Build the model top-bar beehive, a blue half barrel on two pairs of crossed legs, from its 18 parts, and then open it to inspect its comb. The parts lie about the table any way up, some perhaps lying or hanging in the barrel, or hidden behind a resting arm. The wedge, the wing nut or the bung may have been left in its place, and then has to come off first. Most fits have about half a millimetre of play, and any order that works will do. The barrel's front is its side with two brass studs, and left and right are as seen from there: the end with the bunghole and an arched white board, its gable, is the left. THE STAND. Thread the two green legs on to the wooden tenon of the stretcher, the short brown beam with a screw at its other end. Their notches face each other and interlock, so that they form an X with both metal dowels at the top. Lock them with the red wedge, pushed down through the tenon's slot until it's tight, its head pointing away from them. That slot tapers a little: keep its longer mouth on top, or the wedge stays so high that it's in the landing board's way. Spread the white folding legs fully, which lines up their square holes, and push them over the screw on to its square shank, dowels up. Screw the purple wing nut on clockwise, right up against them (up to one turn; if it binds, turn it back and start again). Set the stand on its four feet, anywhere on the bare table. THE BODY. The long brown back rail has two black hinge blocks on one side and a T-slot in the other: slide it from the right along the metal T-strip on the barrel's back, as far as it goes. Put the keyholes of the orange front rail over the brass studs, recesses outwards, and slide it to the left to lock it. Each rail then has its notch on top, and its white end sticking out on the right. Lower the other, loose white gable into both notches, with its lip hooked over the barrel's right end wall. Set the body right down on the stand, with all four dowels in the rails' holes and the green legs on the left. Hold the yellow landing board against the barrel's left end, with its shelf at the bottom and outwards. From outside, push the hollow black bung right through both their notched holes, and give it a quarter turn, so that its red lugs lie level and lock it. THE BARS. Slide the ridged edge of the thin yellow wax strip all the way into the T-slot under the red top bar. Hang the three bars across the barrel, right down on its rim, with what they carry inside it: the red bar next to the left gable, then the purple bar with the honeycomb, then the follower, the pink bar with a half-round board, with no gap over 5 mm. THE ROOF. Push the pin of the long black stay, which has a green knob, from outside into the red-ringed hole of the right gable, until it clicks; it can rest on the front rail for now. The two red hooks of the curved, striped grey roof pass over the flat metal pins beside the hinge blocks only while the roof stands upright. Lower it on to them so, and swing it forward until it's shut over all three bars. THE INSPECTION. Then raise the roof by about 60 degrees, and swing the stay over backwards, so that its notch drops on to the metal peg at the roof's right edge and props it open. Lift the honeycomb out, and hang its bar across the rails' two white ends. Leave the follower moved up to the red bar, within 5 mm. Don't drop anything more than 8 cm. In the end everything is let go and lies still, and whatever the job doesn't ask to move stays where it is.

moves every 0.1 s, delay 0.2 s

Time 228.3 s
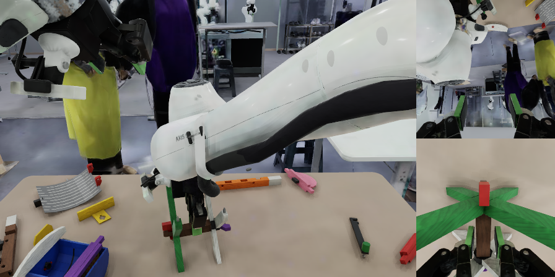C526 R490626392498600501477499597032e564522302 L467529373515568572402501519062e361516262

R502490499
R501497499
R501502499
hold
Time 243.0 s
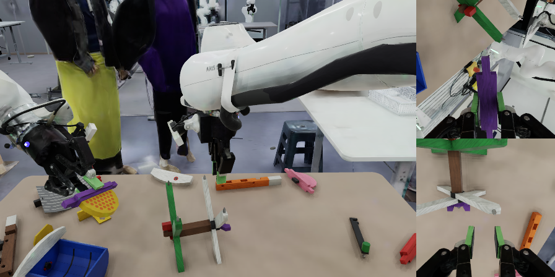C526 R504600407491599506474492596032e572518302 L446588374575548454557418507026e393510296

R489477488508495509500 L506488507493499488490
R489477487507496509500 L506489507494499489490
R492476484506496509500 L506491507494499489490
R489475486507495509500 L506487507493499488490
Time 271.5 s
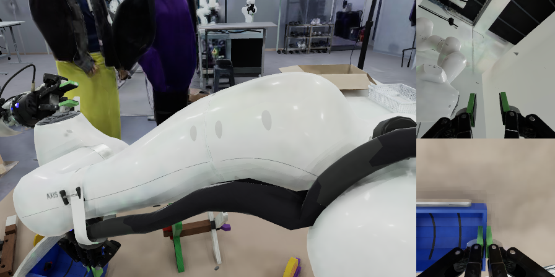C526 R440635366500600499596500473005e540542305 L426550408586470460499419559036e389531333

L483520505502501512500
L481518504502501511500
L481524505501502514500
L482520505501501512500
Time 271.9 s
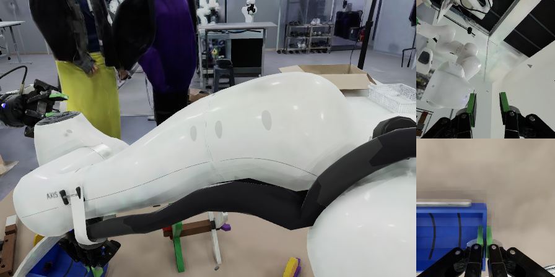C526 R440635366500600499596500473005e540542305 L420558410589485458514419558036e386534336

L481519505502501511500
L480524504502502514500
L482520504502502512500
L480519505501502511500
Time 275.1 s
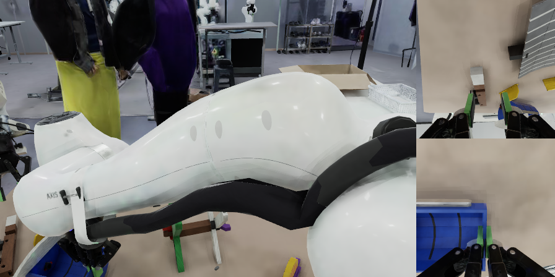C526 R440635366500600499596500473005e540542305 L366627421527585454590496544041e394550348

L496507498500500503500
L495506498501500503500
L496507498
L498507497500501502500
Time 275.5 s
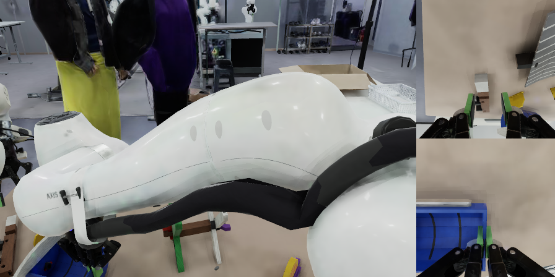C526 R440635366500600499596500473005e540542305 L365631420523586454590499543041e396549347

L496505498
L497503499
hold
hold
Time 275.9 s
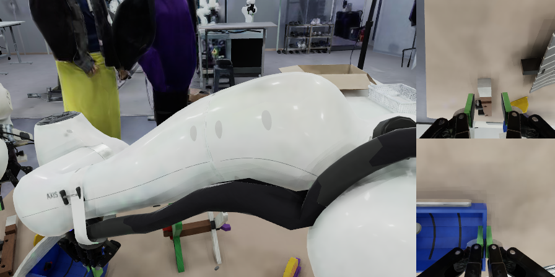C526 R440635366500600499596500473005e540542305 L365633419521586454590501543041e397549347

hold
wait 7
L501505495501500501500
L502510491
L503509492501500500500
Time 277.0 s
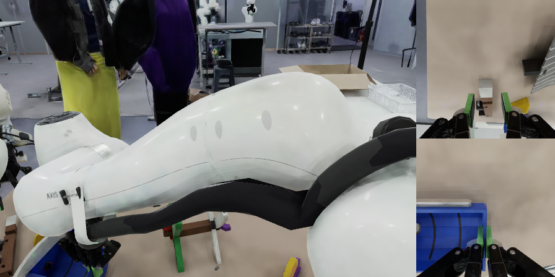C526 R440635366500600499596500473005e540542305 L364633419520586454590501543041e398548347

L502507495
L501506496
L502507496
L503504498
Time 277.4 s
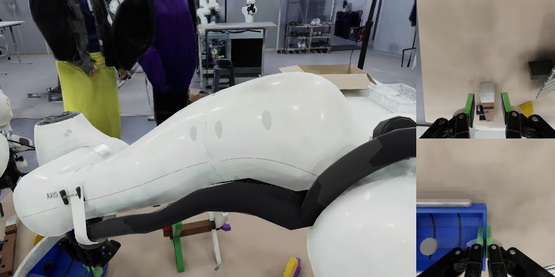C526 R440635366500600499596500473005e540542305 L365637416520587454591501542041e400546345

L502503498
L501505497
L501507497
L502506497
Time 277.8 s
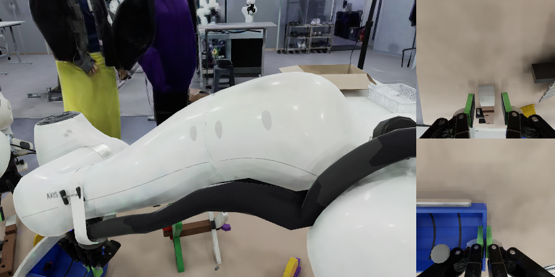C526 R440635366500600499596500473005e540542305 L365639415520587455591501542041e401545345

L502502499
hold
L500499501501499500460
L500500500501499500460
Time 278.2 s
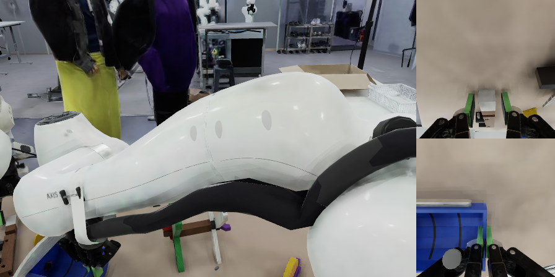C526 R440635366500600499596500473005e540542305 L366640414520587455591501542041e401545344

L500500500500499500463
L501500500500500500472
L501500501500500500477
L501500501500500500477
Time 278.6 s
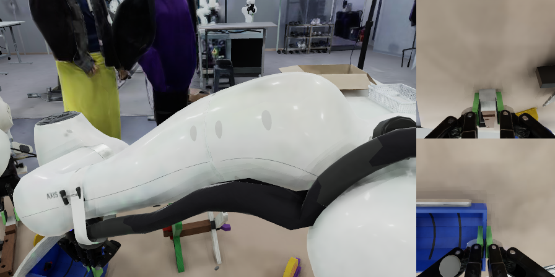C526 R440635366500600499596500473005e540542305 L366640414521587455590501543023e401545344

L500500501500500500478
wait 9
R501487500500498500496
R503474500500496499496
R510469498500489498495
R514476497500483497496
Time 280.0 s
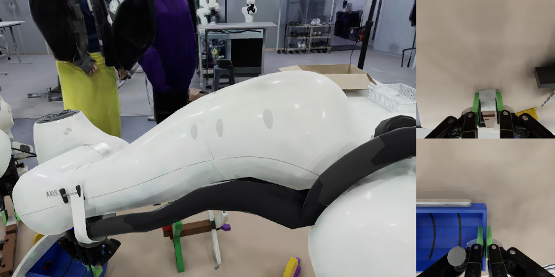C526 R440630366500600499597500476005e541540305 L366640414521587455590501543023e401545344

R515485498500482496496
R515485498500482496496
R514482498500482496496
R514482499500482497496
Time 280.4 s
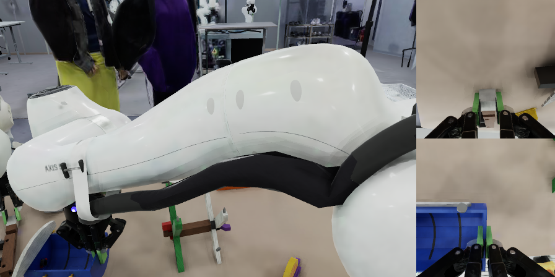C526 R446622365506600500600494502005e544536303 L366640414521587455590501543023e401545344

R515484500499482496496
R515485500499482496496
R516483501500483496496
R515482501500482497496
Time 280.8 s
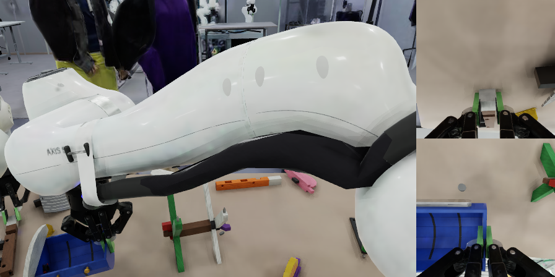C526 R452615365511599501595489529005e547533302 L366640414521587455590501543023e401545344

R517482502500482497496
R517483503500482497496
R516484503500482496496
R516485503499482496496
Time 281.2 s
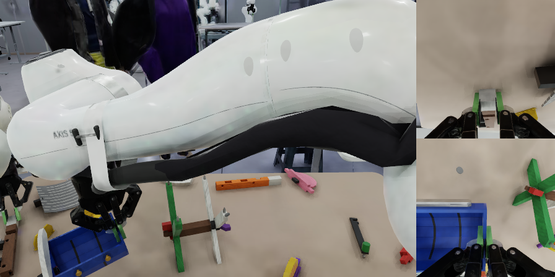C526 R458607366514599506583485554005e551529301 L366640414521587455590501543023e401545344

R515485505499482496496
R516485506500483497496
R516485506500482497496
R515486506500482497496
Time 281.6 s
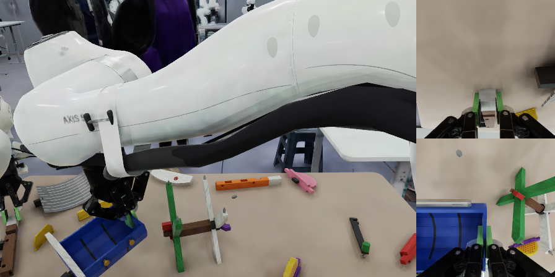C526 R464600368518598509565481574005e554526299 L366640414521587455590501543023e401545344

R514487509500482496496
R514487510500482496496
R513487510499482496496
R513487512499482497496
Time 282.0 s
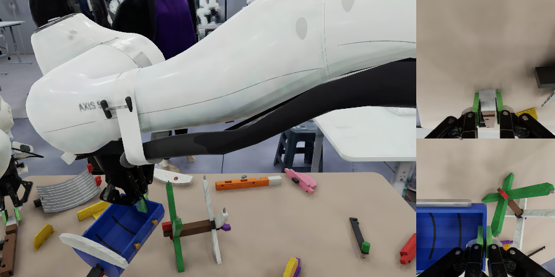C526 R470594371520597515541478589005e558523298 L366640414521587455590501543023e401545344

R512488514500482497496
R511489515500482497496
R508490515500482496496
R506491516500482496496
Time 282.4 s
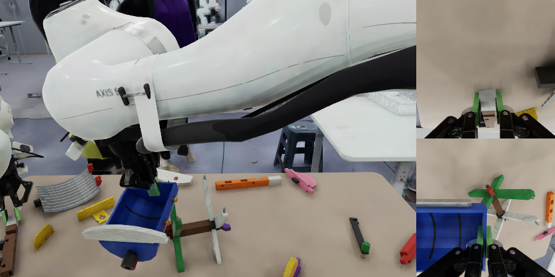C526 R475589377520596520514477596005e561521298 L366640414521587455590501543023e401545344

R503492518500482497496
R501493519500482497496
R499494520500482497496
R496496520500482496496
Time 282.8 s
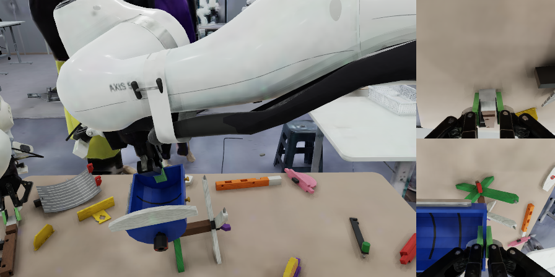C526 R476586384518595525487477596005e562521299 L366640414521587455590501543023e402545344

R496498512500490498496 L503485500
R499499504 L506471501
L505475501
L510480503501501499490
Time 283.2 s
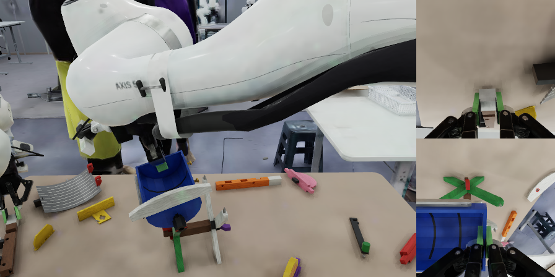C526 R475585390517594528471478593005e561522300 L367635415521587456590500543023e402544343

L517483505502502499490
L524472507503502499490
L515478503
L513483504502500499490
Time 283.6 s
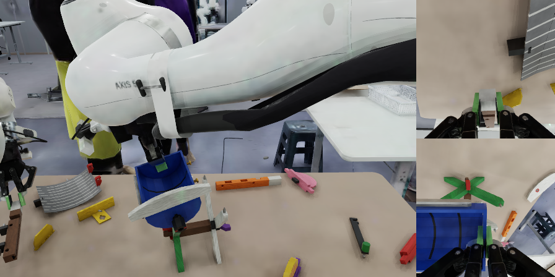C526 R475584389517594528471478593005e562522300 L374625417521588458591498540023e402540340

L518482508503501498490
L526473510503502498490
L517481505
L514486505501501500490
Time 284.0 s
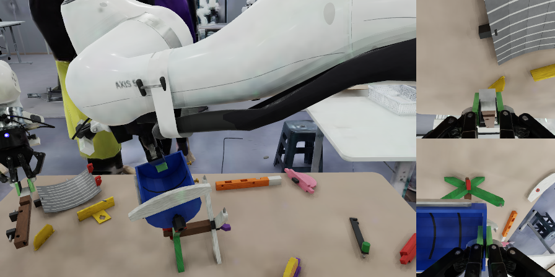C526 R475584389517594528471478593005e562522300 L382617420522589461592494539023e403536338

L520483508502501499490
L528475511503501499490
L518482506
L516486506502501499490
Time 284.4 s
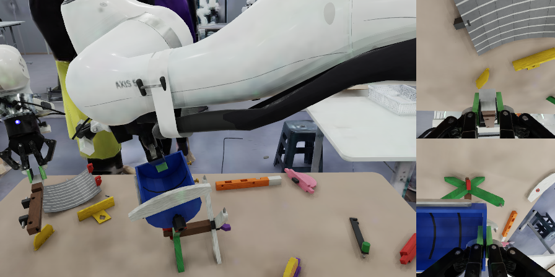C526 R475584389517595528471478593005e562522300 L390609423522590463593492537023e404535336

L521483508503501498490
L528476511503501498490
L518484506
L517487506501501499490
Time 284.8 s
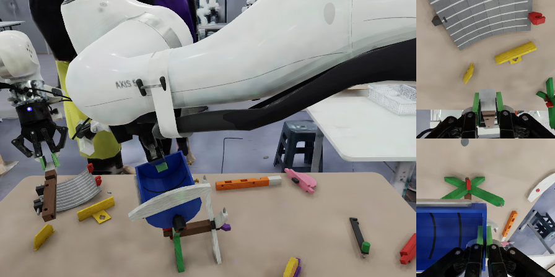C526 R475584389517595528471478593005e562522300 L399602426523591466593489535023e405534335

L522484508503501499490
L529477510503502499490
L519484505
L517488506501500499490
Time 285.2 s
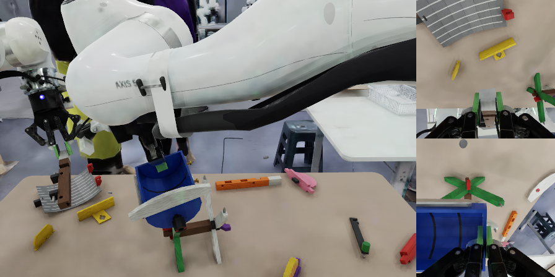C526 R475584389517595528471478593005e562522300 L409595429524592468594487532023e406534335

L522485508503500498490
L530478509504501498490
L519485504
L518487503501501499490
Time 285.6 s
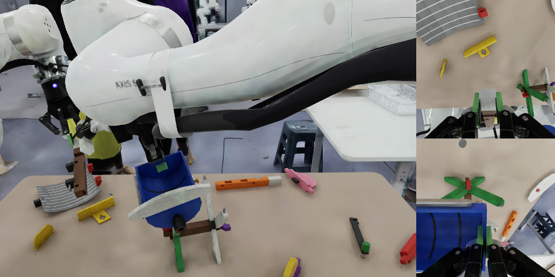C526 R475584389517595528471478593005e562522300 L418589432525592471594484530023e407535336

L524485505502501499490
L532479506503501499490
L519487503
L517488501501501499490
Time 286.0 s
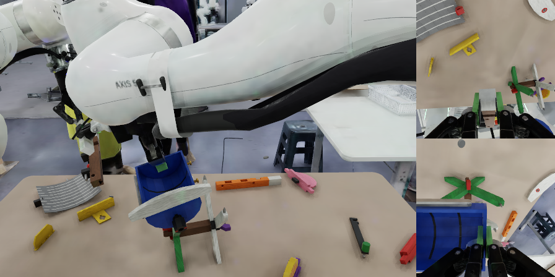C526 R475584389517595528471478593005e562522300 L429583433526593473594482527023e408536336

L522487500502501498490
L526484499503501499490
L519488498
L510493500501500499490
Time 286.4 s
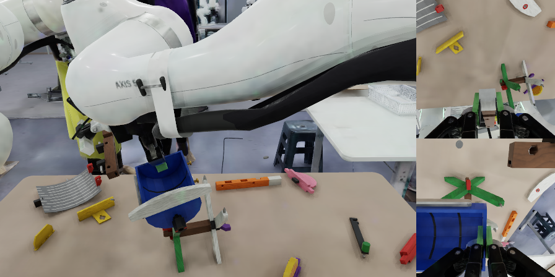C526 R475584389517595528471478593005e562522300 L438578433527593475595479525023e410537337

L507495497
L507497494
L507497492501500499490
L506498494
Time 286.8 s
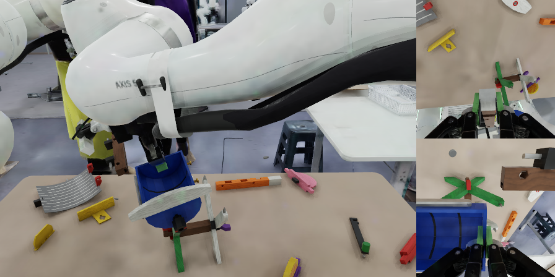C526 R475584389517595528471478593005e562522300 L441576432527593475595478524023e411536335

L503499495
L503499496
L504498495
L504498495
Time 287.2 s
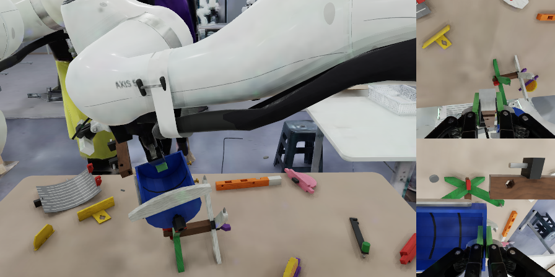C526 R475584389517595528471478593005e562522300 L444575429528593476595478524023e412532331

L502499497
hold
hold
hold
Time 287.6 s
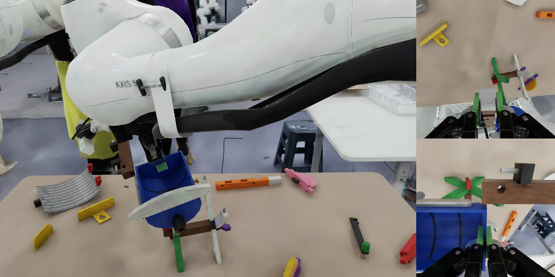C526 R475584389517595528471478593005e562522300 L445575428528593476595478524023e412530329

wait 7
L503497499502500500490
L505495498
L505497495
L502501494
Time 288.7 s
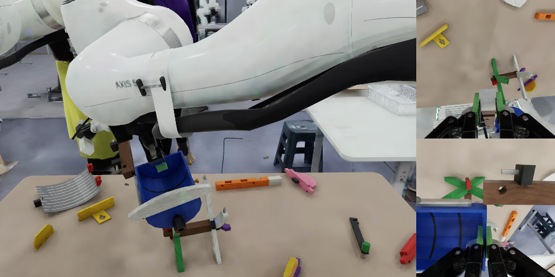C526 R475584389517595528471478593005e562522300 L446574427528593478594477523023e412529328

L501503496
L501500498
hold
hold
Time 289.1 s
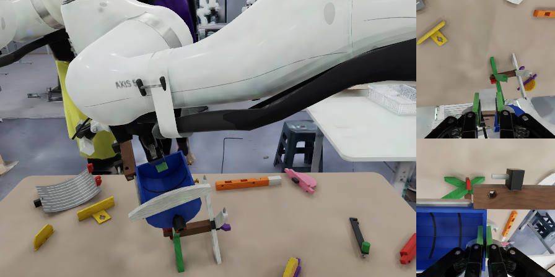C526 R475584389517595528471478593005e562522300 L447574426528593478594477524023e413527326

hold
L500501499
L501501497
L501501496
L501501495
L501501495500500501490
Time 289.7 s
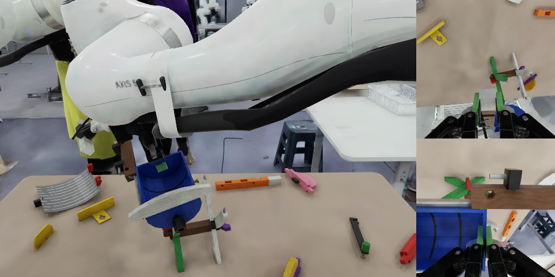C526 R475584389517595528471478593005e562522300 L447574425528593478594477524023e413527325

L501502495
L501501497
hold
hold
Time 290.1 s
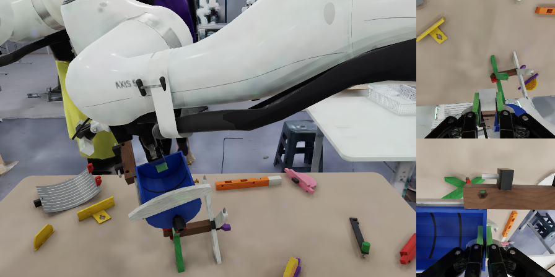C526 R475584389517595528471478593005e562522300 L448575423527594478595478523023e413525323

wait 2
L502502492
L505504484
L506505478
L506505479
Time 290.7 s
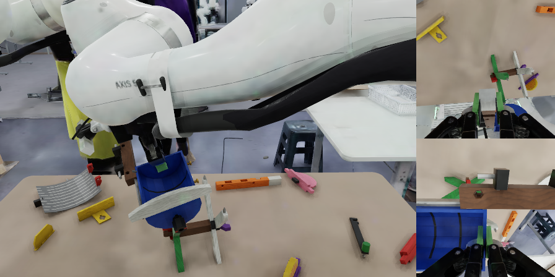C526 R475584389517595528471478593005e562522300 L449575420527594478595478523023e412523320

L505505481
L506505481
L506505480
L507505480
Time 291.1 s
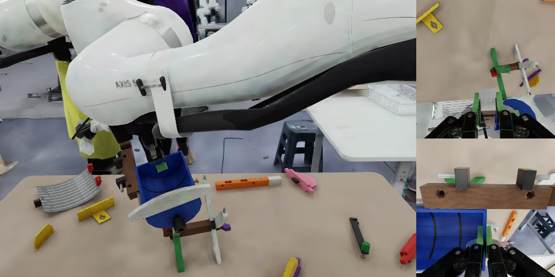C526 R475584389517595528471478593005e562522300 L451577412527594478595478523023e410518311

L506505481
L505504484
L504503487
L503502490
